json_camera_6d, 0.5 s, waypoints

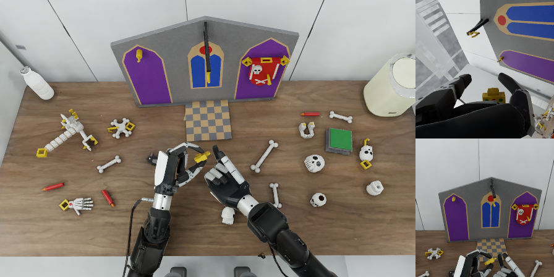R 29 34 755, -45 -84 -31, -24 -22 95, 43, tips -10 123 180, -7 186 174, -12 129 110, -34 125 105, -51 127 109. L -14 47 768, 97 -22 5, -20 -95 -22, 13, tips 51 139 168, 46 174 162, 41 131 105, 62 128 97, 78 128 96. Camera 849, 0 -41 -91
{"right": {"position": [0.029, 0.034, 0.755], "rotation": [0.859, -0.502, 0.103, -0.241, -0.219, 0.946], "gripper": 0.043, "thumb": [-0.010, 0.123, 0.180], "index": [-0.007, 0.186, 0.174], "middle": [-0.012, 0.129, 0.110], "ring": [-0.034, 0.125, 0.105], "little": [-0.051, 0.127, 0.109]}, "left": {"position": [-0.014, 0.047, 0.768], "rotation": [-0.098, -0.206, 0.974, -0.200, -0.954, -0.222], "gripper": 0.013, "thumb": [0.051, 0.139, 0.168], "index": [0.046, 0.174, 0.162], "middle": [0.041, 0.131, 0.105], "ring": [0.062, 0.128, 0.097], "little": [0.078, 0.128, 0.096]}}

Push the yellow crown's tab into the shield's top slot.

{"right": {"position": [0.027, 0.063, 0.762], "rotation": [0.869, -0.484, 0.104, -0.237, -0.223, 0.946], "gripper": 0.060, "thumb": [-0.011, 0.118, 0.180], "index": [-0.008, 0.191, 0.174], "middle": [-0.012, 0.129, 0.110], "ring": [-0.034, 0.125, 0.105], "little": [-0.051, 0.127, 0.109]}, "left": {"position": [-0.014, 0.047, 0.768], "rotation": [-0.099, -0.206, 0.974, -0.202, -0.954, -0.222], "gripper": 0.000, "thumb": [0.051, 0.139, 0.168], "index": [0.046, 0.174, 0.162], "middle": [0.041, 0.131, 0.105], "ring": [0.062, 0.128, 0.097], "little": [0.078, 0.128, 0.096]}}
